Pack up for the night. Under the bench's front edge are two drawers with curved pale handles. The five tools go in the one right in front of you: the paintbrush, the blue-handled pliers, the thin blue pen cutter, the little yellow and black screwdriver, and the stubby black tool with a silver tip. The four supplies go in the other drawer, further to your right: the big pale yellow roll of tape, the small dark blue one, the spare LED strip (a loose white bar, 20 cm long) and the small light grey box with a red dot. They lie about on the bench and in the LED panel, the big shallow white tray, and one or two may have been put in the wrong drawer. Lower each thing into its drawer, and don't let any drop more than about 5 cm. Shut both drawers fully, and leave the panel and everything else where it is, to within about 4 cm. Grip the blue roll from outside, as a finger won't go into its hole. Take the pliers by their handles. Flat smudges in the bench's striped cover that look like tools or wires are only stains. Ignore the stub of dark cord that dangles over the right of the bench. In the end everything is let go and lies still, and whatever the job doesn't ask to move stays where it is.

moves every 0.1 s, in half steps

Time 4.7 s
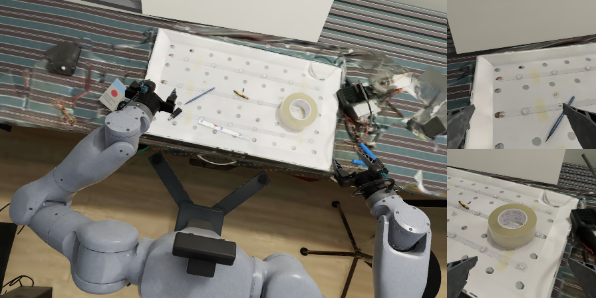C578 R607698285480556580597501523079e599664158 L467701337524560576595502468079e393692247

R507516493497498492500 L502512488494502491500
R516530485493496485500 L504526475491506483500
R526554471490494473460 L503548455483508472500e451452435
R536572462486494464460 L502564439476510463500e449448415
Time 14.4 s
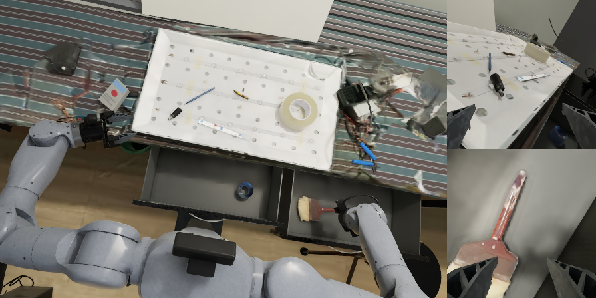C578 R637777232514599494535489407043e613656184 L442730312595519525531456416078e381679229

R509576541511550516500 L423516620507476554500
R509568527509542515500 L421518612504472558500
R507550515506530511500 L430518589498470561500
R507536507501520506500 L440516569492470560500
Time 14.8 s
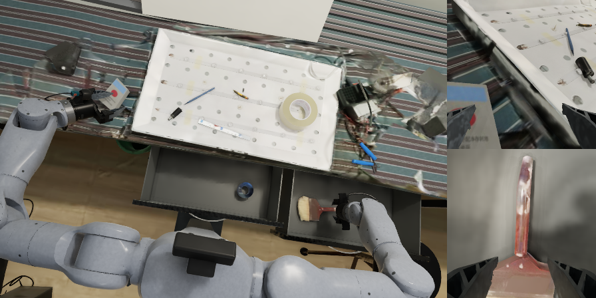C578 R638790240501600500504500400043e615662199 L426735336571555544563477426078e380671236

R503518504500510502500 L456518542489476555500
R500506500 L469514533490478548500
L483510521491486534500
L497500519495492521500
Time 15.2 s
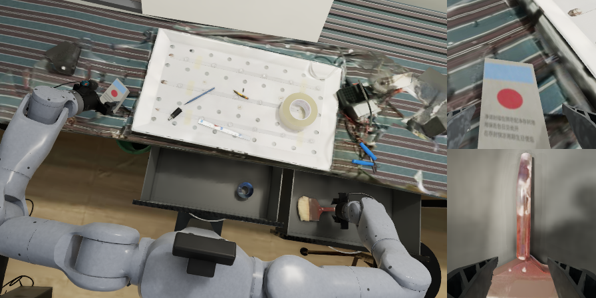C578 R639792240500600500499500400043e615663202 L416741342537581546580498440078e380669239

L498500511498494511500
L507494507
hold
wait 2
R500518498 L501506508
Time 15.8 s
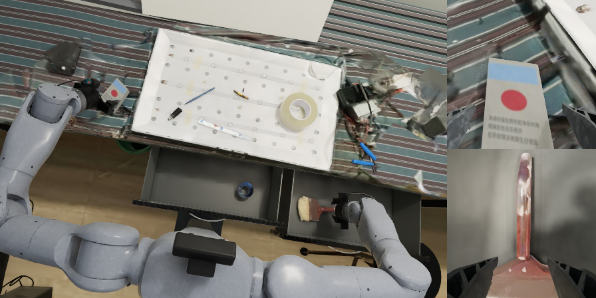C578 R639793240500600501499501400043e615664202 L417741344534582546581500441078e381671240

R499536496500498500500 L503516516
R497552496 L508520513
R496562499 L510516511
R493556493 L508514509
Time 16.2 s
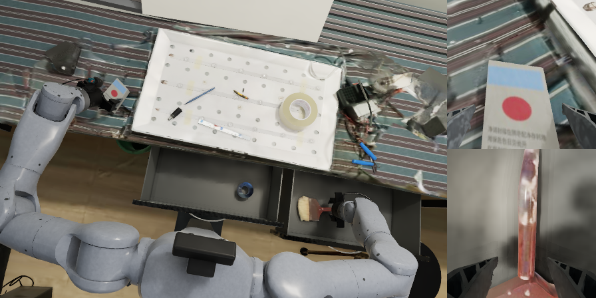C578 R639802240501600501500501400043e614670207 L418744346534582546581500441078e383676242

R492544489 L508514509
R495524497498500502460 L511526516
R496508499498500502460 L512536524
R498500502500500500473 L511522514500500498460
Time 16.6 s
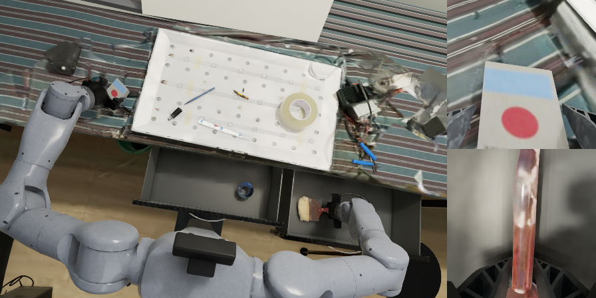C578 R638807239500600500500500400017e613675208 L419750349533582546581500441074e386681244

R498500502500500500485 L505504505502500498460
R500500502500500500485e499508484 L500498502502500500460
R500498502500500500485e499508482 L498498500500500500460
R499482492 L500498500500500500460
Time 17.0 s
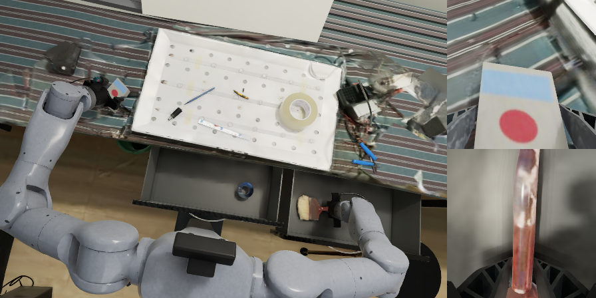C578 R638806240500600500500500400017e613675206 L420750350534582546581500441070e386682245

R501464494
R506456501 L495482497
R509456503 L492464491e485464492
R509472503 L489458492e483458493
